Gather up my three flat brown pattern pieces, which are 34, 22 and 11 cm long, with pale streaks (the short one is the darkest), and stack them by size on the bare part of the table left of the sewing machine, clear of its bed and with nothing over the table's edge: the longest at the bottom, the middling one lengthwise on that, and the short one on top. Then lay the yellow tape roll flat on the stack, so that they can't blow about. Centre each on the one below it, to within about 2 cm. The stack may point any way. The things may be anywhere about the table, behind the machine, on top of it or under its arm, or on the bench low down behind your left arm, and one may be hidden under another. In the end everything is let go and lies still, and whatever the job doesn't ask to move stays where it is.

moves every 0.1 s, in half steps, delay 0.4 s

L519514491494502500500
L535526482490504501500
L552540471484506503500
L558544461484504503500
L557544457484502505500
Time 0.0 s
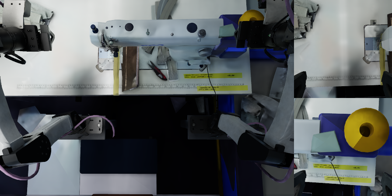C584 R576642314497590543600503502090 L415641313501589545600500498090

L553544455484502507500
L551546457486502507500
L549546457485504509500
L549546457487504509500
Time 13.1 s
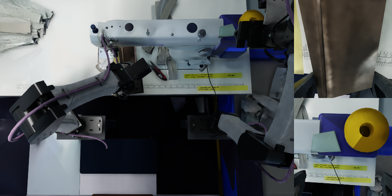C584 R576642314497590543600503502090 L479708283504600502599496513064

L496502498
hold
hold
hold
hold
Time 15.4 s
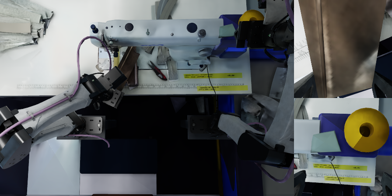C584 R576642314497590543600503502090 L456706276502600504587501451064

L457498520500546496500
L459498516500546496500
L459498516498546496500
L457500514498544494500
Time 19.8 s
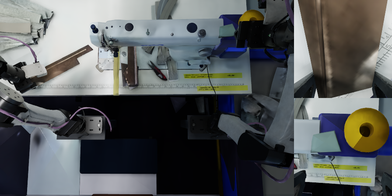C584 R576642314497590543600503502090 L369712292499600498549499413064

L496502506504496498500
L500502504
L502500504
L502498504
L502498504
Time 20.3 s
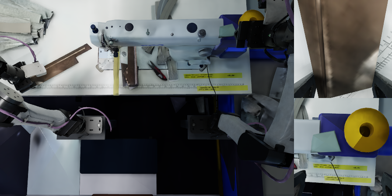C584 R576642314497590543600503502090 L368712293498600500550501414064

hold
hold
hold
hold
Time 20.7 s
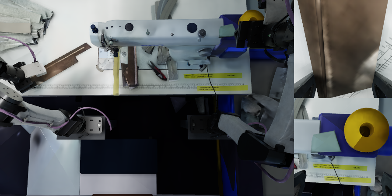C584 R576642314497590543600503502090 L369713293499600500551501414064

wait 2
L500498498500502500520
L500500498500502500520
L500500498500502500512
hold
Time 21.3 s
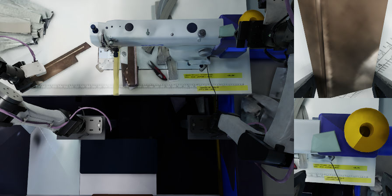C584 R576642314497590543600503502090 L369713293499600501551501414064

hold
hold
L498474502502500502500
L494448504506500504500
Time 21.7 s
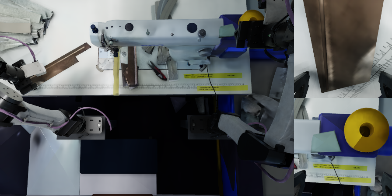C584 R576642314497590543600503502090 L369713294499600501551501414083

L516430501502492506500
L538422496498484506500
L569442488490476501500
L587464483484472499500
L594482475480468501495
L596492466478464501495
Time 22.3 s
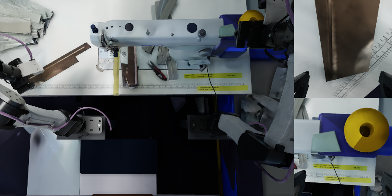C584 R576642314497590543600503502090 L369705294496600503553505415083

L592494463480464505494
L588492465484464507500
L586492465487466509500
L584494465489466511500
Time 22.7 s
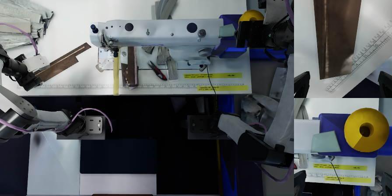C584 R576642314497590543600503502090 L383700294497600498560500420079

L582494465491468512500
L582496467493470512500
L580496467497472510500
L578496466501474510500
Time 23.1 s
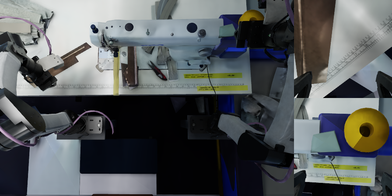C584 R576642314497590543600503502090 L397698292495600493569498428076

L576496466503474510500
L576496468506476508500
L576498468508478506500
L576498468510478503500
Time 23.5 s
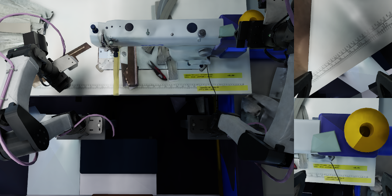C584 R576642314497590543600503502090 L412697289493599492574500433076

L576500470510480501500
L576500472510482499500
L576504472508482500500
L576506474508482500500
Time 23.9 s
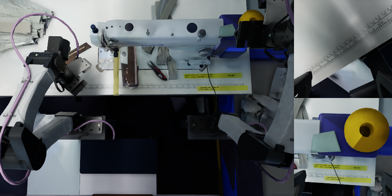C584 R576642314497590543600503502090 L426695286491600497576505435076

L576508476508480500500
L575508482510478501500
L577508490512474499500
L582506501514470499500
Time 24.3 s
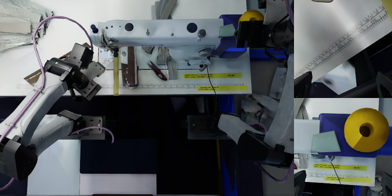C584 R576642314497590543600503502090 L440694283493600502576506436076

L588502511516460495500
L591504517516454493500
L583504521515444491500
L579506523513440491500
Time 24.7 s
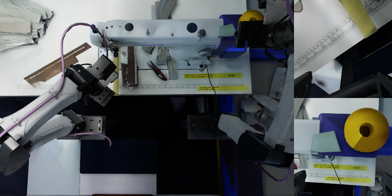C584 R576642314497590543600503502090 L452696278492600502579507439076

L571506522509438488500
L563506520507440488500
L543504517507454490500
L539504514504458492500
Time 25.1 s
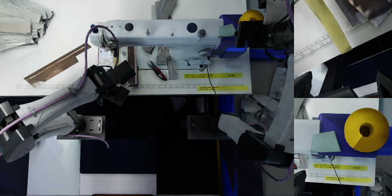C584 R576642314497590543600503502090 L465697279494600503590507456076

L535504514502462492500
L537504514502464494500
L527502512502472494500
L523502511502474496500
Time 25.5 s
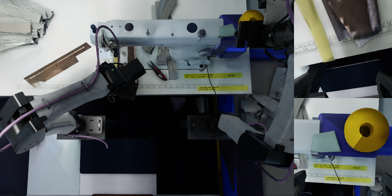C584 R576642314497590543600503502090 L472698281497600502598504479076

L521502509502476496500
L523504511502476496500
L523504511502474496500
L523504513502476496500
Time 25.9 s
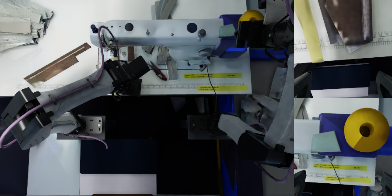C584 R576642314497590543600503502090 L476699282499600500600501493076

L517502511502482498500
L514502509504488498500
L508502506504494500500
L506502506504496500500
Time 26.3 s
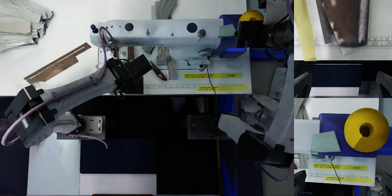C584 R576642314497590543600503502090 L479699282501600499600499504076

L504502508506496500500
L506502508506498500500
L504502508
L500502506
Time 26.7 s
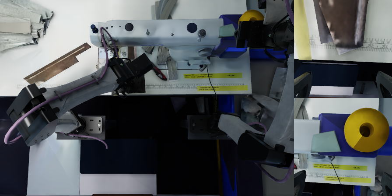C584 R576642314497590543600503502090 L480699282502600498600498507076

L500500504
hold
hold
hold
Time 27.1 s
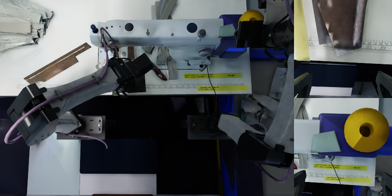C584 R576642314497590543600503502090 L480700283503600499600498509076

hold
L499514510
L501528522
L500540530
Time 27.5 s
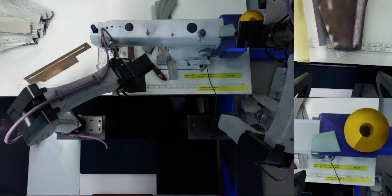C584 R576642314497590543600503502090 L480700284502600501600498509076

L498542532500504500500
L496534528
L497530522
L493528516
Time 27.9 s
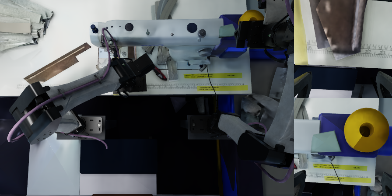C584 R576642314497590543600503502090 L481703285501600500600499509076

L491528512
L490528507
L488528505
L484528503
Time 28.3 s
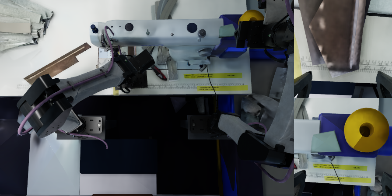C584 R576642314497590543600503502090 L482707289502600501600498509076

L484524501
L484520499
L484516497
L482514495
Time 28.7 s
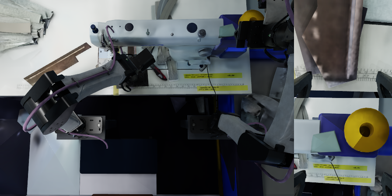C584 R576642314497590543600503502090 L483709291503600502600497508076

L482514493496502504500
L482514493496502504500
L484510495
L492506498
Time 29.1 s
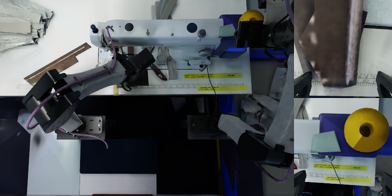C584 R576642314497590543600503502090 L483710292504600502600496508076

hold
hold
hold
L500500498500500500495
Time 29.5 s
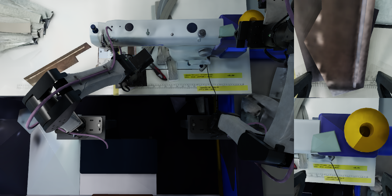C584 R576642314497590543600503502090 L481712291502600501600498507076

L500500498500500500495
L500500498500500500492
L500500498500500500492
L502500498500500500492
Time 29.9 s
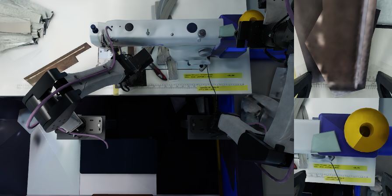C584 R576642314497590543600503502090 L481712291502600501600498507074

L502500498500500500492
L502500500500500500492
L502500500500500500492
L500500500500500500492
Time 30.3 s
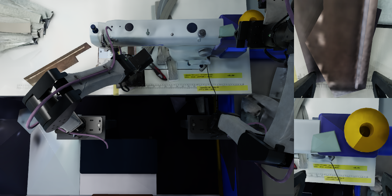C584 R576642314497590543600503502090 L480712291502600501600498507063

L502500500500500500492
L500500500500500500492
L500500500500500500492
L500500500500498500495
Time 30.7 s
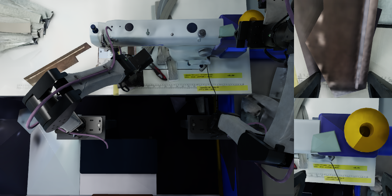C584 R576642314497590543600503502090 L480712291502600501600498507052

L500486492502502498506
L499472486506504496500
L495472478506508498500
L492472473506510498500
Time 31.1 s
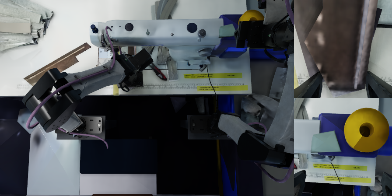C584 R576642314497590543600503502090 L480712291502600501600498507051

L489478477506510500500
L485484481504510502500
L487486483504510502500
L489484483504510500500
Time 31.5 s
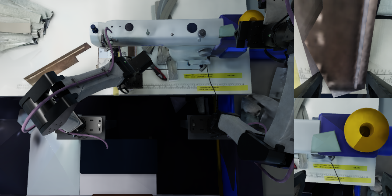C584 R576642314497590543600503502090 L481710288503600502600497504051

L489484483504510500500
L491484487504510500500
L494486494504506500500
L494488498504506500500
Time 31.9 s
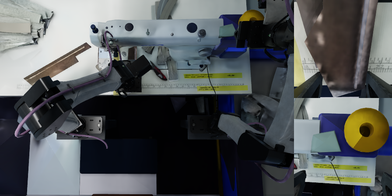C584 R576642314497590543600503502090 L479710285502600502600498500051

L496490498
L496490500
L496488500
L496490500
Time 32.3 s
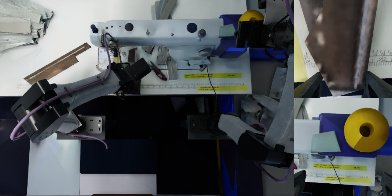C584 R576642314497590543600503502090 L478709284502600502600498498051

L498494500
hold
hold
hold
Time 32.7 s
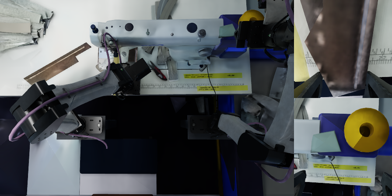C584 R576642314497590543600503502090 L478708284503600504600498497051

hold
L482500491500514500500
L463498484500530500500
L447496481500542500500
L445492487502550498500
L442492495502552498500
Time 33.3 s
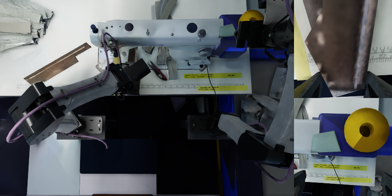C584 R576642314497590543600503502090 L477708283502600504600498495051

L440494499500552500500
L442496505500552500500
L444496507498552500500
L446498507498550500500
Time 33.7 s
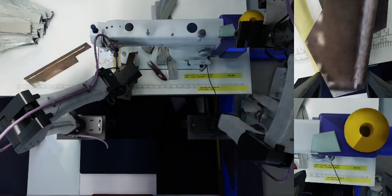C584 R576642314497590543600503502090 L468707280502600505596499473051

L447496509498548500500
L449496509498546498500
L449496509498546498500
L449498509498544498500
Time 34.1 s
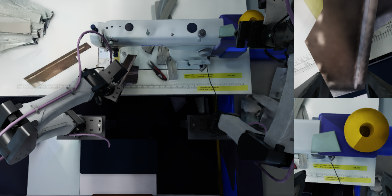C584 R576642314497590543600503502090 L457706281502600505588501453051

L449498509498544498500
L449498509496542498500
L451498509496542496500
L449498509498540496500
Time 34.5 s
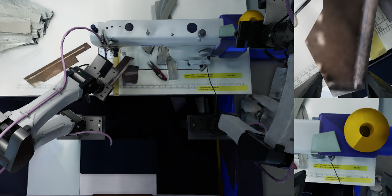C584 R576642314497590543600503502090 L448706283501600505578503437051

L449498509498538494500
L447498509498536494500
L445498509498534494500
L441498511498532494500
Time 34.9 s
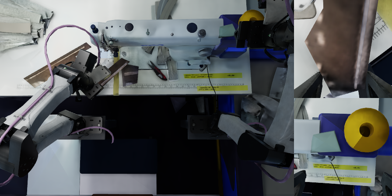C584 R576642314497590543600503502090 L437705285500600504567503426051

L437498512500530494500
L435498514500528494500
L433496520502526492500
L430494530504522492500
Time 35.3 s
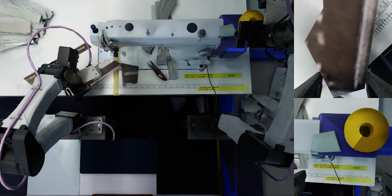C584 R576642314497590543600503502090 L426705286499600503558503419051

L426492536506518492500
L425494542508514494500
L425496546510510495500
L423498550510506495500
